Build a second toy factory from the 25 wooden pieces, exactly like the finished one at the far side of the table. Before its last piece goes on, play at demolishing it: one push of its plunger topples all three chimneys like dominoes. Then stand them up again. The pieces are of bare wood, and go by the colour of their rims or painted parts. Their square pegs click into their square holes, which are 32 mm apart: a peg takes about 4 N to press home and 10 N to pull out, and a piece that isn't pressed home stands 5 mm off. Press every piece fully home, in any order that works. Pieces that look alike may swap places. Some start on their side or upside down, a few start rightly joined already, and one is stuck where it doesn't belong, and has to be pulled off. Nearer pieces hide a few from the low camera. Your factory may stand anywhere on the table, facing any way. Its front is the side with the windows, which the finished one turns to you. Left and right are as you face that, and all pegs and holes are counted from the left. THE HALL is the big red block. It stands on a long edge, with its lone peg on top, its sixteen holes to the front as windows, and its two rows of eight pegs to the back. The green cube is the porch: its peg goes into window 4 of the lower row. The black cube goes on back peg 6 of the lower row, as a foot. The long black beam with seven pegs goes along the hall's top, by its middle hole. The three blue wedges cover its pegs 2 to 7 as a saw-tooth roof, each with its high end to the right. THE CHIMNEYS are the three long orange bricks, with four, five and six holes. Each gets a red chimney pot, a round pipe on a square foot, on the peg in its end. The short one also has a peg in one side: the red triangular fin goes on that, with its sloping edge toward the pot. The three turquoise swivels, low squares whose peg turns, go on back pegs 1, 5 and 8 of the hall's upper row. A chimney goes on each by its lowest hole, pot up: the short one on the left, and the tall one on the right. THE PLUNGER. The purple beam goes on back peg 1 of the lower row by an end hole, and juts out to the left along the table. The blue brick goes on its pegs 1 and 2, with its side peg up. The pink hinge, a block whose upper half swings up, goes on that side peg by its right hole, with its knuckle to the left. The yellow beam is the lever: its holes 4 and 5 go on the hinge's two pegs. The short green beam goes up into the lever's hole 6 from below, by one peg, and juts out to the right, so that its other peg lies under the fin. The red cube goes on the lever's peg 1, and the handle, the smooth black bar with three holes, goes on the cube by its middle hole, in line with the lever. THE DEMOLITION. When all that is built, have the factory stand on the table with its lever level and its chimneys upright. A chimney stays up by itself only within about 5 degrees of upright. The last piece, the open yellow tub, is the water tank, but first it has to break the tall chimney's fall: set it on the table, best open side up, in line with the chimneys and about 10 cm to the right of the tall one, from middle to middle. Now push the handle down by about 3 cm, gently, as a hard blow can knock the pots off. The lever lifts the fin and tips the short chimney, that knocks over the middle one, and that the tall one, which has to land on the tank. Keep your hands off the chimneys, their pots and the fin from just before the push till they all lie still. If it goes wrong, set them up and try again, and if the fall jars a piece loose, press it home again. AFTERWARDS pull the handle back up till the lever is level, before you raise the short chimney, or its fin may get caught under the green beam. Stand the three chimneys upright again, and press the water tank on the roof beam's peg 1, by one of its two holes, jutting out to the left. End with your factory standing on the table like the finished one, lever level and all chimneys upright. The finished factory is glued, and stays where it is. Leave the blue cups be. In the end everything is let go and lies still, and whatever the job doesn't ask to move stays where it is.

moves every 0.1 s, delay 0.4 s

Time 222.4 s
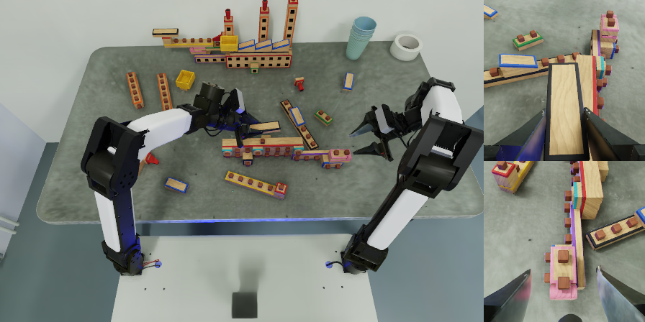C561 R578679364430571499498499600054 L514680379586550510512499401031

L518502469500517499490
L515502474500514499490
L514503475499514499490
L513503478499512499490
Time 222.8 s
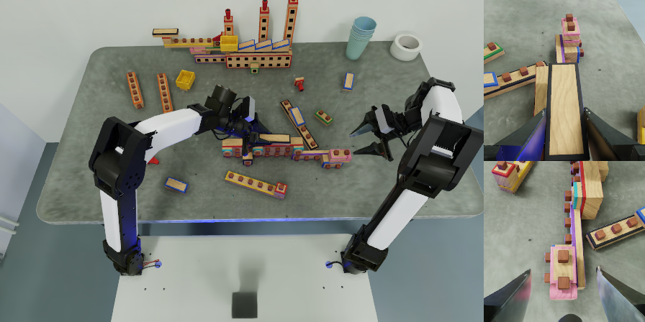C561 R578679364430571499498499600054 L521680370586551494494499400031

L511504479499511499490
L509503482500510499490
L507500486500508499490
L504501491499504499490
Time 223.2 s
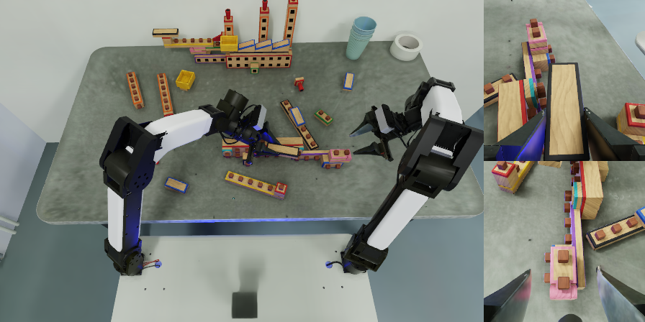C561 R578679364430571499498499600054 L526682361584551480478499403031

L503501493
L503502494
L502503495
L502504495
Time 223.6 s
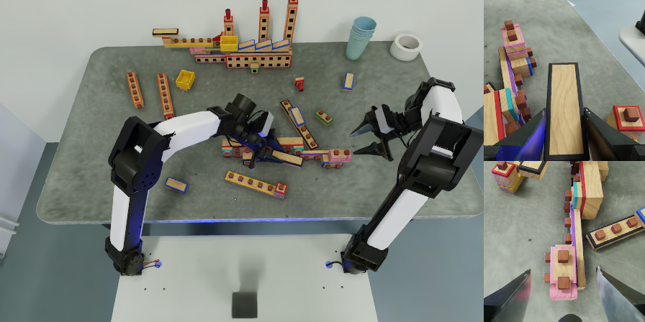C561 R578679364430571499498499600054 L529685357581551472468499405031

L502504495
L503503495
L503503495
L502501496
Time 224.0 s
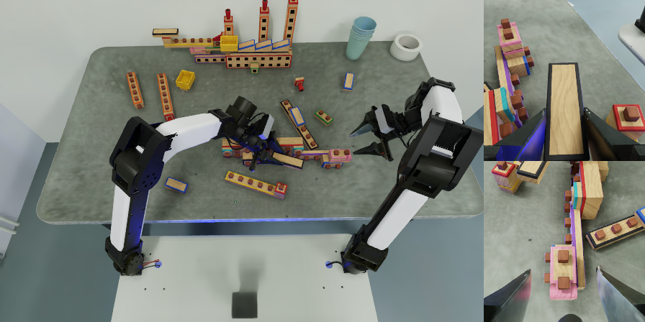C561 R578679364430571499498499600054 L530686356582551472468499405031

L501499497
L501498498
L501498498
L500498498
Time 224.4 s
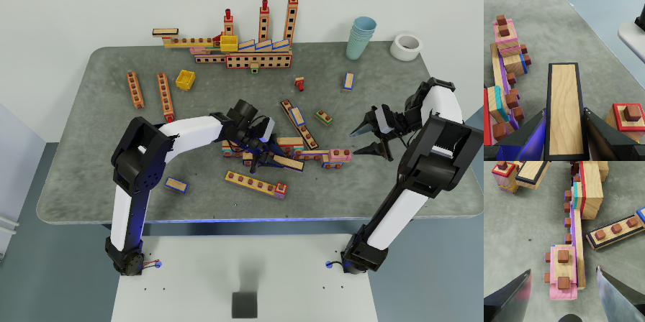C561 R578679364430571499498499600054 L530688355582550472468499405031

L500498498
L500499498
L500499498
hold
hold
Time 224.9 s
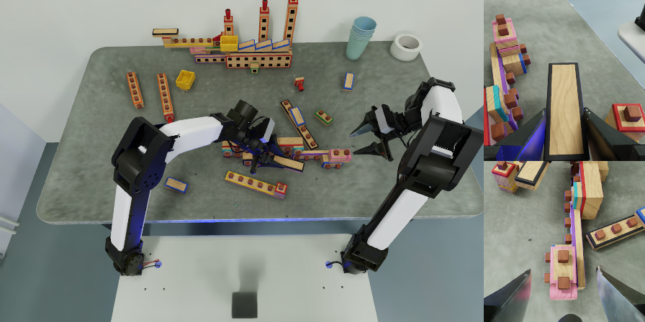C561 R578679364430571499498499600054 L530689355582550472468499405031

hold
hold
L496499491
L491500482501501500490
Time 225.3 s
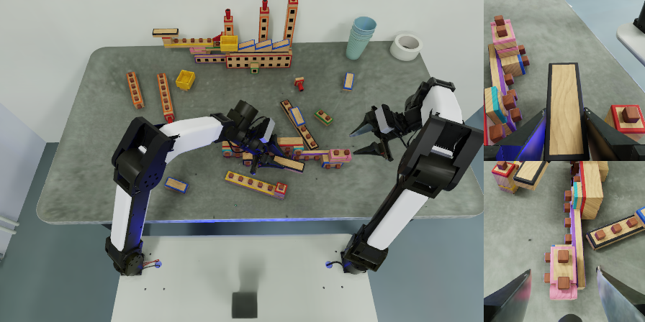C561 R578679364430571499498499600054 L530688354582550471467498405031

L490498478
L491497481
L494498488502500499490
L495499492
L496499493
L496499493
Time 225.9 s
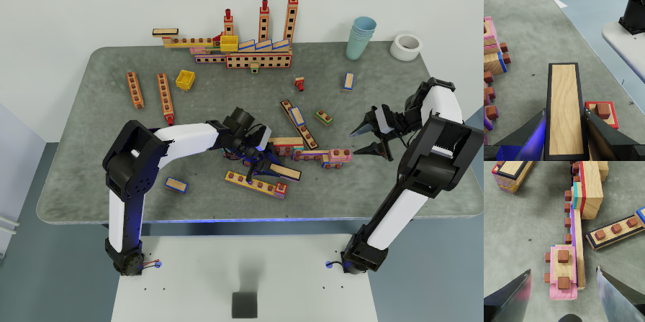C561 R578679364430571499498499600054 L527689347581550469466497406031

L497499495502500500490
L497499496
L498499498
L500499499
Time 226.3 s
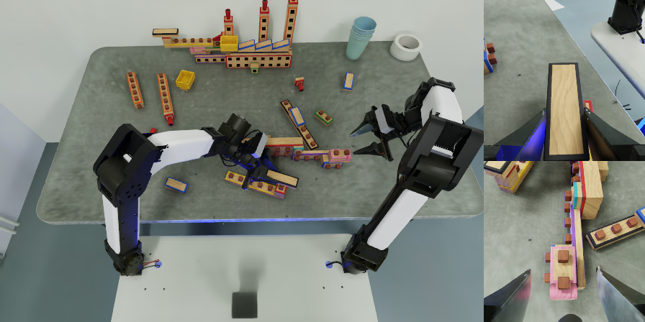C561 R578679364430571499498499600054 L525689342581549469465497406031

L501500500
L502500500
L502499501
L502499501
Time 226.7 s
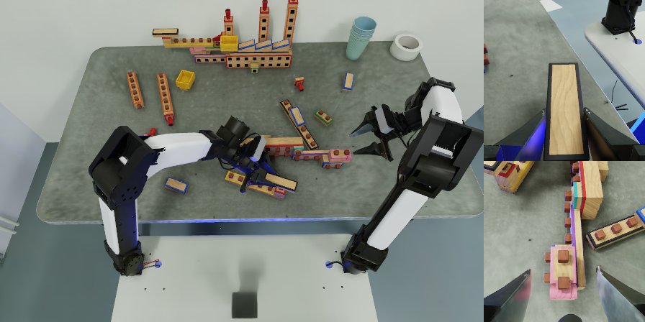C561 R578679364430571499498499600054 L524688340581549468465497406031

L502500501
hold
L501499502
L500499503
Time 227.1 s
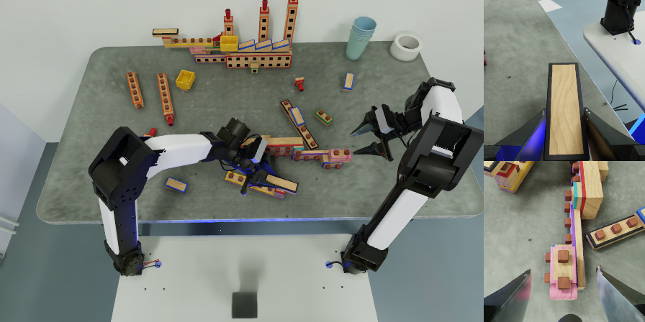C561 R578679364430571499498499600054 L525689339581550468465498406031

L500499503
L500500502
hold
hold
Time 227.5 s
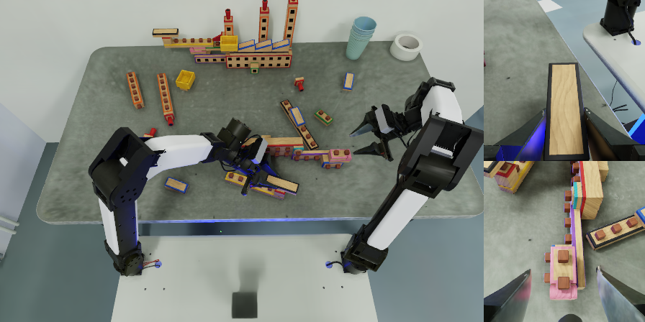C561 R578679364430571499498499600054 L525689338581550468465498406031

hold
L500501500
L500503499
L500504499
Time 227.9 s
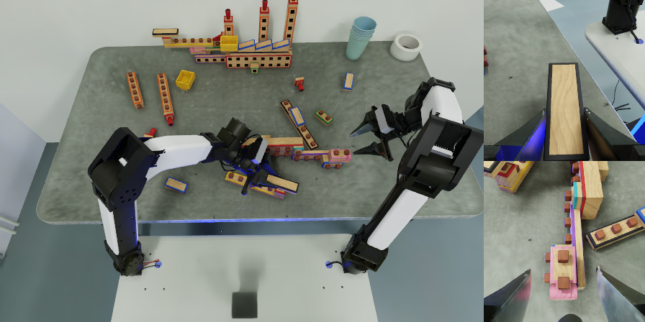C561 R578679364430571499498499600054 L525689339581550470465499406031

L500504498
L500503499
L500503499
L501502500
L500503500
L500504500
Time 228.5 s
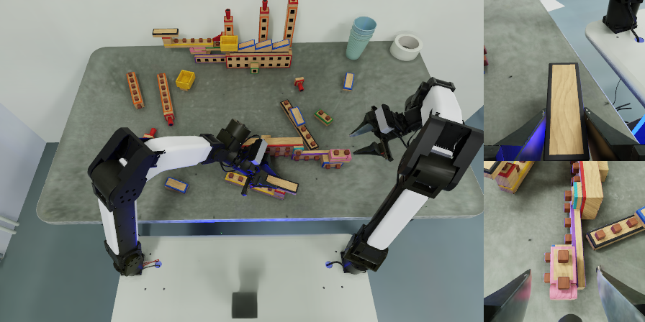C561 R578679364430571499498499600054 L525689338581550470465500406031

L500505500
L500505500
L500505499
L501505499
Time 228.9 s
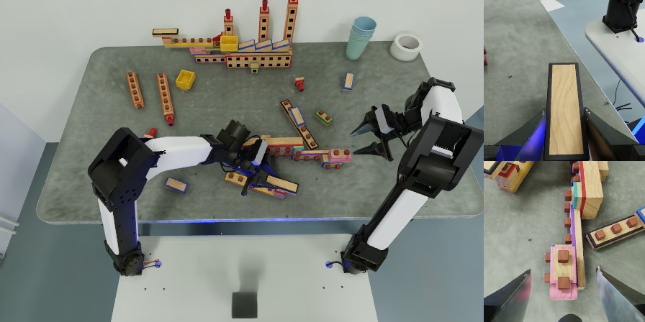C561 R578679364430571499498499600054 L525689338581550470465500406031

L501506500
L501505500
L500505500
L499506500
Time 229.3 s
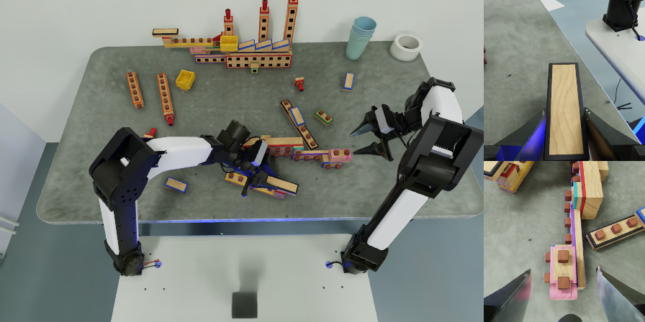C561 R578679364430571499498499600054 L525690338581550470465500406031

L498508500499499502490
L498508499
L497509499499499503490
L497511500499499504490
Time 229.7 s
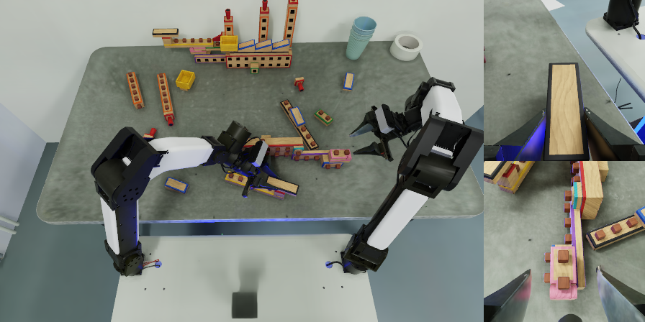C561 R578679364430571499498499600054 L525691338581550470465500406031

L496513499499498505490
L495514500499498506490
L495516500499498506490
L495517500499498506490
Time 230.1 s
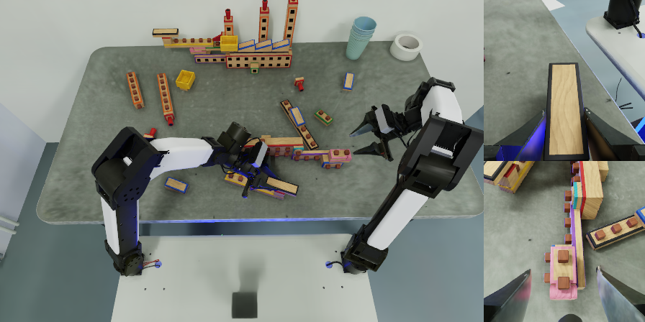C561 R578679364430571499498499600054 L525692338581550470466500406031

L494518501499498507490
L493519500499497508490
L492519500499497508490
L491521500499497509490
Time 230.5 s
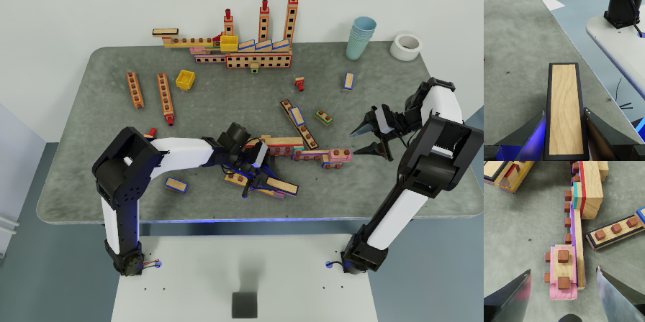C561 R578679364430571499498499600054 L525693338581550470466500406031

L491523500499497510490
L489526500499497511490
L488528500499496512490
L500500500500500500490
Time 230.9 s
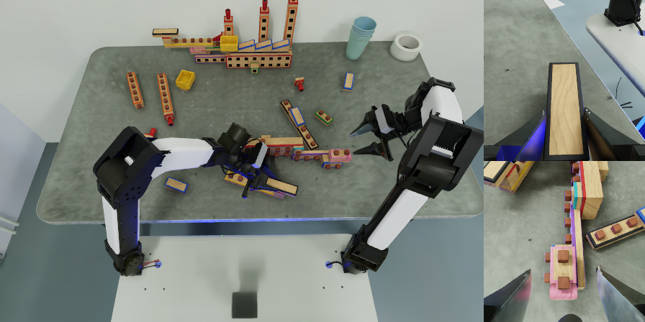C561 R578679364430571499498499600054 L525693338581550470466499406031

hold
L499502499
L498504499
R486502498499502496500 L498504499499500502524
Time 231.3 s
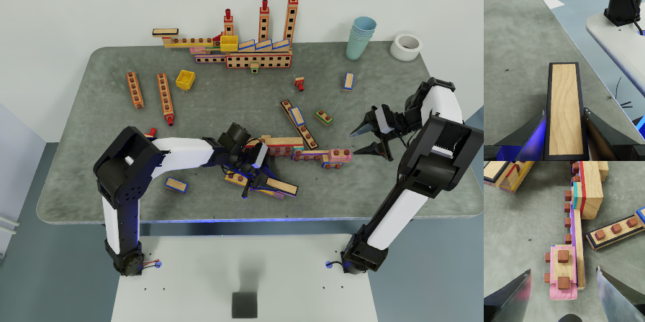C561 R578679364430571499498499600054 L525693338581550470465499406031

R471504495499503492500 L498504499499500502524
R471504496499504492500 L498504499499500501520
R471506497498505492500 L492493503500499500500
R470508496497506491500 L485484506
R466507496497506490500 L481477507500498500500
R466507497498507489500 L477477509501496501500
R465507497498507489500 L473479509501494501500
